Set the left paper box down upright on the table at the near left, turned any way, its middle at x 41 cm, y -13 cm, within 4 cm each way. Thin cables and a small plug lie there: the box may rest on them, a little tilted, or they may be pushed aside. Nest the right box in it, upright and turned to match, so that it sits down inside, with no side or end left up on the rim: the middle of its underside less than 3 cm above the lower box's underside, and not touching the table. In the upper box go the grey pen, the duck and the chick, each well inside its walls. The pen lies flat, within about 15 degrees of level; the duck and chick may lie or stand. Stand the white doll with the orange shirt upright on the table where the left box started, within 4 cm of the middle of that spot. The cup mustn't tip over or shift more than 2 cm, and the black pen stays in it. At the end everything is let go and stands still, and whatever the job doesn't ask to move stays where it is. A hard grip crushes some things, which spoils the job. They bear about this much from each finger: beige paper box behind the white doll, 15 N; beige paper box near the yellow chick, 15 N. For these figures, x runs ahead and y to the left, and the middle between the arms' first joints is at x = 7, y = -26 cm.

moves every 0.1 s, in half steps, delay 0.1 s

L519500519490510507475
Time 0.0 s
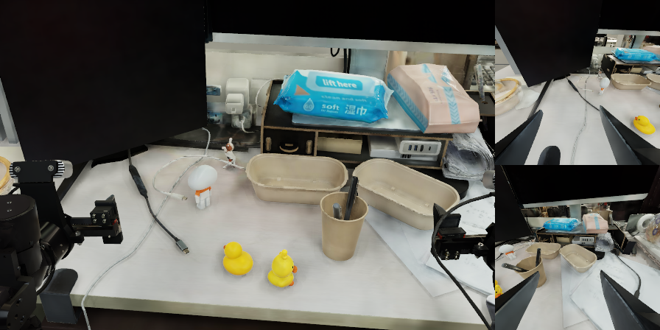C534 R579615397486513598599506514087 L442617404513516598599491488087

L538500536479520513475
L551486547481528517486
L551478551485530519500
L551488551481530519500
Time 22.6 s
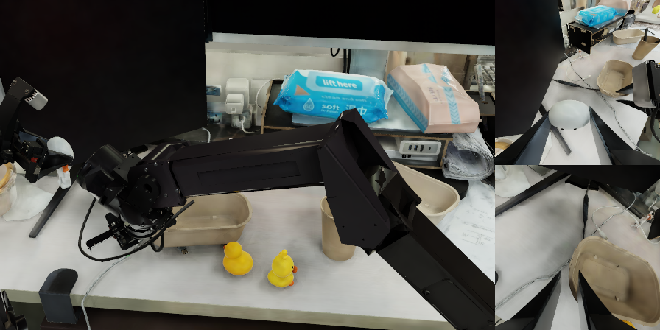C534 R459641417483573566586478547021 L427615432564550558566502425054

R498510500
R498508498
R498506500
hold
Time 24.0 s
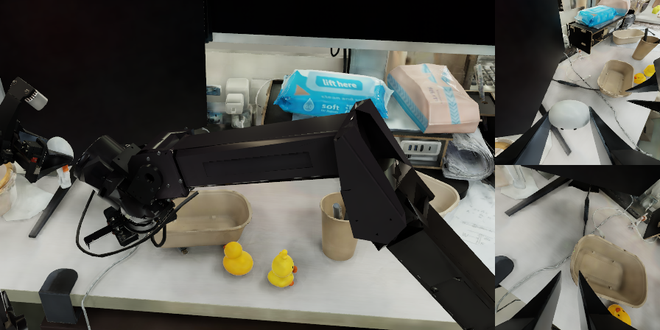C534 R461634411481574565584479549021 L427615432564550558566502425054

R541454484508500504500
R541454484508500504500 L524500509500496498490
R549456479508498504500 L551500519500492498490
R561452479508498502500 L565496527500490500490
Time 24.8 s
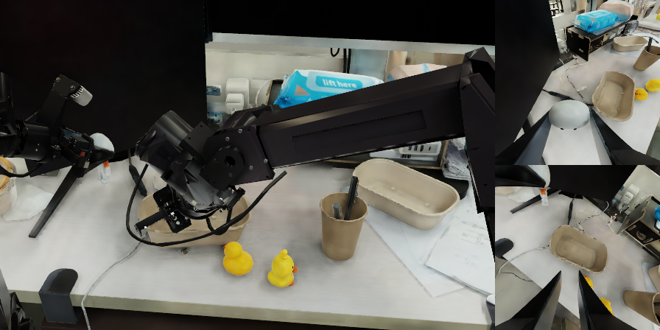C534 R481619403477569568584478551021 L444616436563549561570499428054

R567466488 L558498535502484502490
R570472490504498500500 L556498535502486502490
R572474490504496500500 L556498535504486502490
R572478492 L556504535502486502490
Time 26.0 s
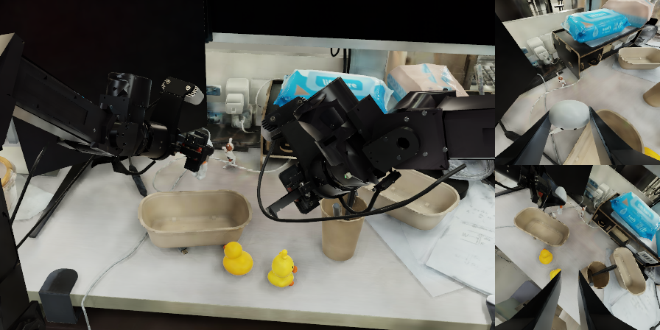C534 R522609402474568569580475555021 L483622448555550566577499436054

R565510521498492496500 L561502527506488500490
R561514525498492494500 L559502527506490500490
R559516525498490494500 L557500525506490500490
R555518527498490496500 L553500521506490500490
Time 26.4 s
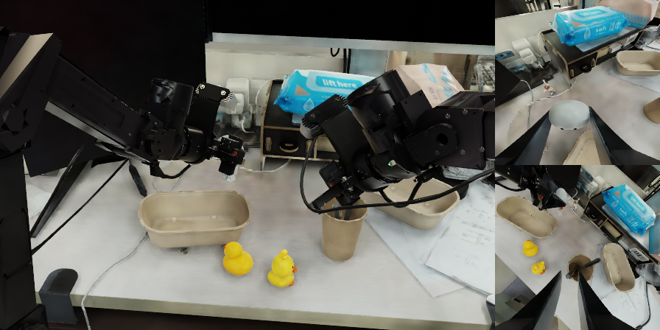C534 R535611407474570567578474558021 L496625450554551567578499438054

R554518529496490496500 L551498521506490500490
R546520530496490496500 L549496519506492500490
R542520530496490496500 L545496520506492500490
R538522528496490496500 L541496518506492500490
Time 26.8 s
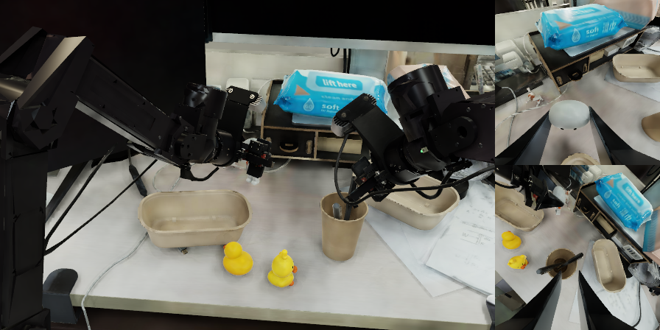C534 R546614413473572564575474561021 L508627452554551567579499438054

R533522526498490496500 L539496518506492500490
R529520526498492496500 L537494518506492500490
R525520527498492496500 L535494518506492500490
R523518525496492496500 L531494516504492500490
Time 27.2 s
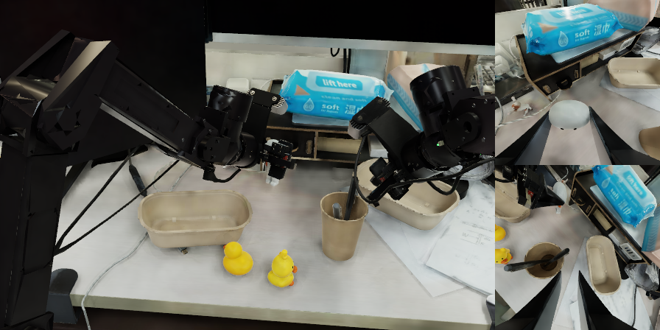C534 R553618418474574561572473564021 L516629453554550568579499438054

R521514527498494498500 L527496515504494502490
R517514525498494498500 L521500513504494502490
R515516523498494498500 L519504513504494502490
R513514521498494498500 L509510512504492500490
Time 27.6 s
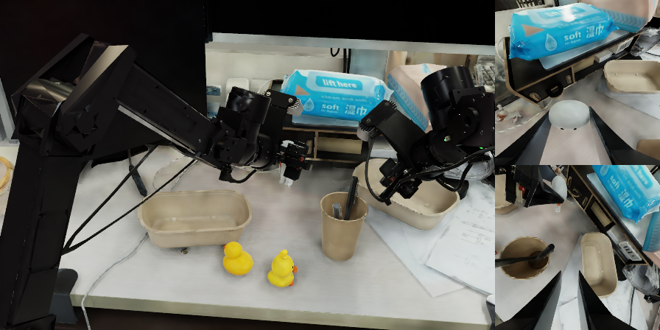C534 R558622423474577559570473566021 L522630454554551568579499438054

R513514521498494500500 L501514512504492500490
R511514519498494500500 L495514512506492500490
R507514516 L495514512506494500490
R503508510500496500500 L495504512506494500490
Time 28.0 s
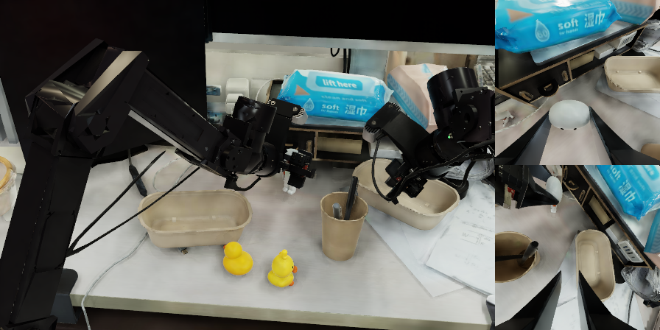C534 R561625426474578557568473568021 L524634454553551567579499438054

R500508508498496500500 L495498512506494500490
R501508510 L495498512506494500490
R500510508 L495502510506494500490
R500512508498496500500 L493500510506494500524
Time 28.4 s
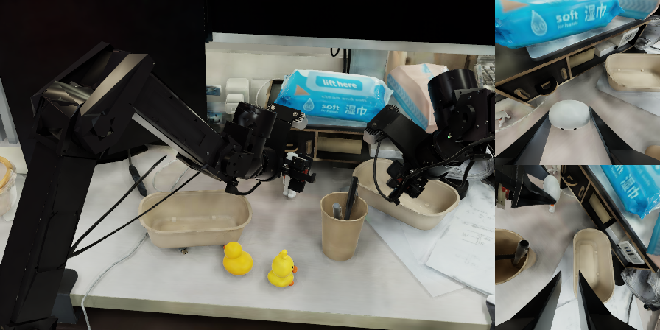C534 R563627429474579556567473569021 L524637454553551567579499438054

R498510508 L493494510506494500524
R498510506 L495492510506494500521
R496504504 L495494510504494500500
R496502502 L493496510504494500500
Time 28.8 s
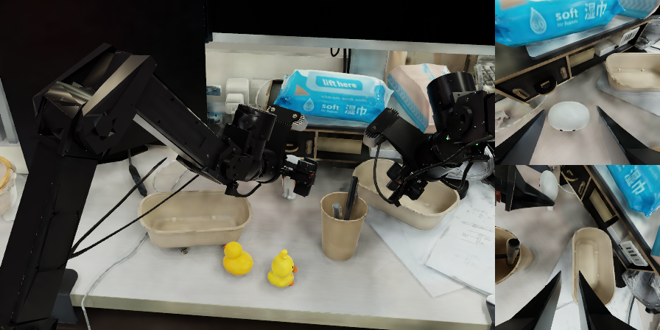C534 R563629430474580555566473570021 L524637454553551568579499438077

L493496510504494500500
L494494508504494500500
L496498504
hold
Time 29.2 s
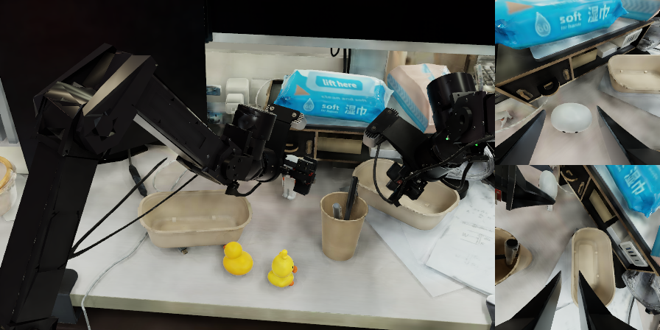C534 R563629430474579555566473570021 L523637455552549570580500440077

hold
hold
hold
hold
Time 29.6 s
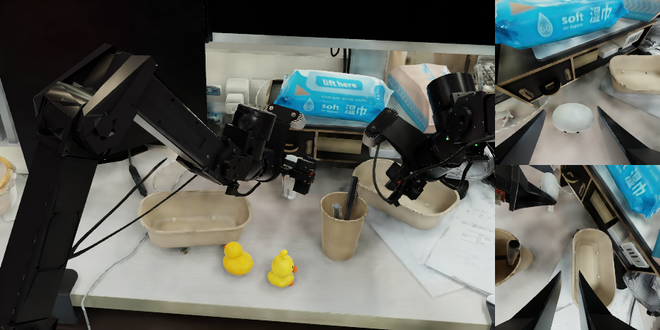C534 R563629430473579555566473570021 L523637455551549570581500441077

R503524510 L491480490
R505548520 L485460479
R507562522500502498500 L483444475
R503556522 L483442477
R503542520 L471454489500498500500
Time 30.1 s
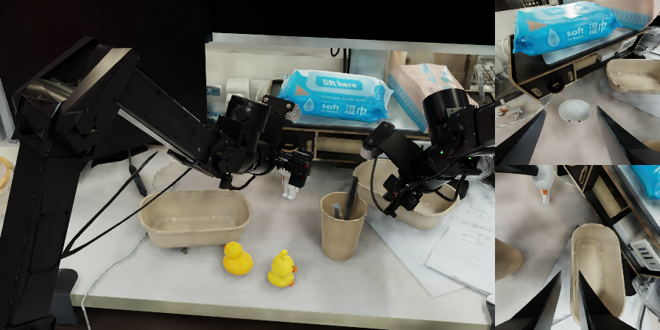C534 R563637433473580554566474571021 L521631453551549571581500441077

R503532518 L460458504500496498500
R503516510 L447454519502492496500
R502506504 L443452523502492496500
L465466512
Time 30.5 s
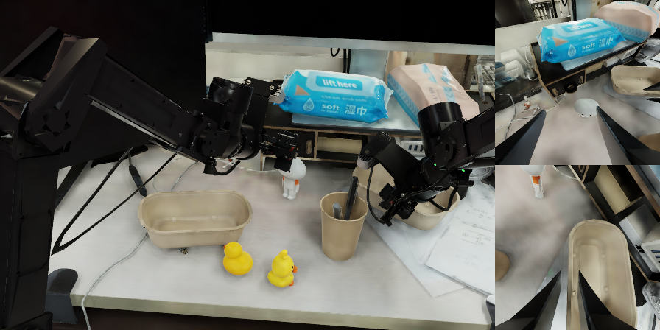C534 R563643436474579555566473570021 L512622454549547574583500445077

R502504500500502500485 L465468512500496498500
R502506500500502500485 L457462516500494498500
R502506498500502498493 L465464516
R502504498 L463460518500494498500
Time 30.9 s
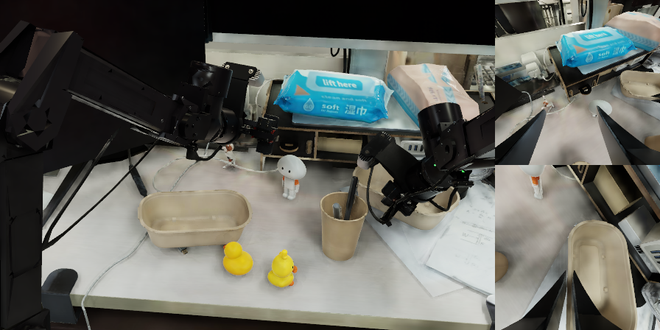C534 R563643436473579556566473570006 L504616457545546576586499449077

R504504498 L459460518498494498500
R504504498 L465464516500494498500
R504482494498502498506 L461460520500492498500
R502460492 L457456522498490500500
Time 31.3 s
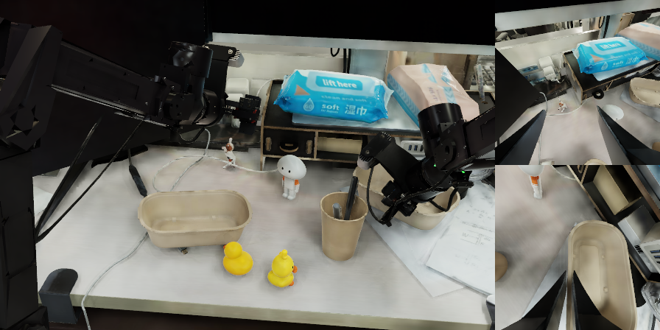C534 R564643436474579556566473570006 L496611461541546578589498454077

R495438474 L444442531498486502500
R488426463 L442438535498484504500
R488446461 L457454524496488504500
R494472470 L473470513496492504500
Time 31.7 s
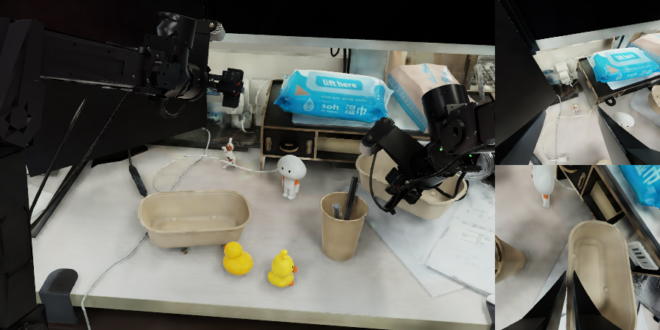C534 R563634432475579556566472570006 L488602467535547581592499461077

R497488480 L482484507496494502500
R497490482 L488486507
R495490486 L488488507498496502500
R495490486 L490488507
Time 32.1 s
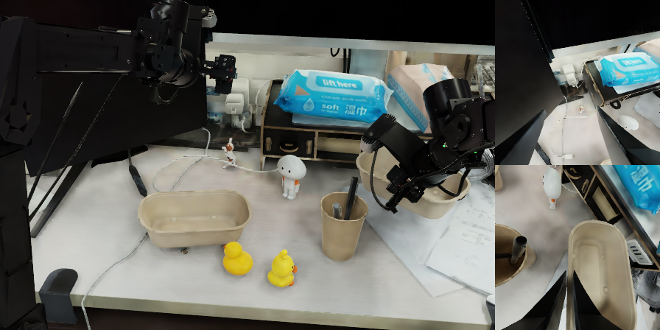C534 R562630428475579555566473570006 L484598469531548582594500465077

R497490486 L490488507498496502500
R497490486 L490488507
R497492490 L492492504
R498496494 L496496502
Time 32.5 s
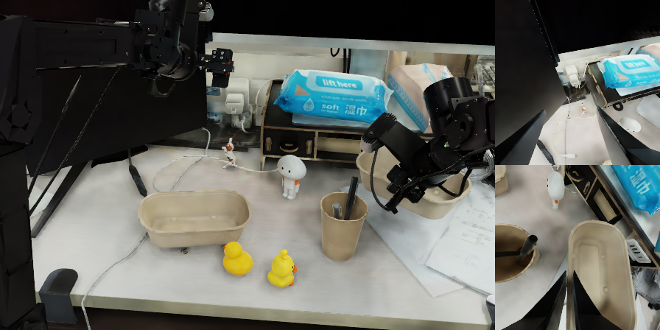C534 R561629426475579555566473570006 L482595471528549583595500468077

R500496496
R500496498
L500496500
L500496500
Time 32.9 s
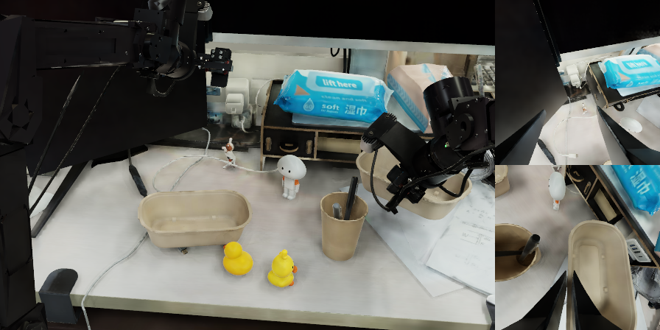C534 R561628425475580555567473570006 L482595471528549583595500468077

hold
hold
hold
hold
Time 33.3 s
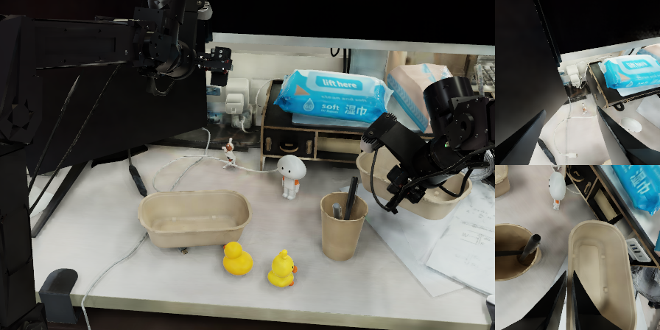C534 R561628425475580555567473569006 L482595471528549582595500468077

R482470503504494496500
R462440506510488491500
R446418507511482487500
R442420503509480485500
R442438497505480488500
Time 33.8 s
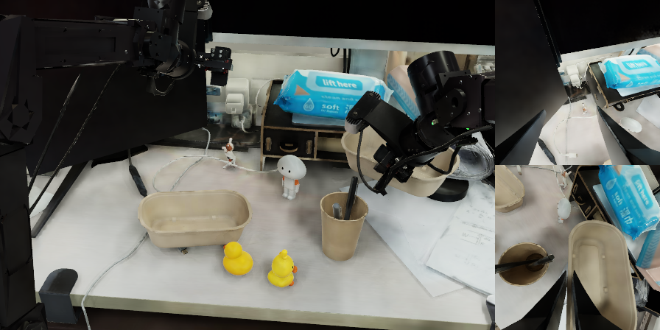C534 R555619426474578557561467572006 L482595471528549582595500468077

R442456493503480488500
R439476489501482490500
R435484487502482492500
R431494486500482494500
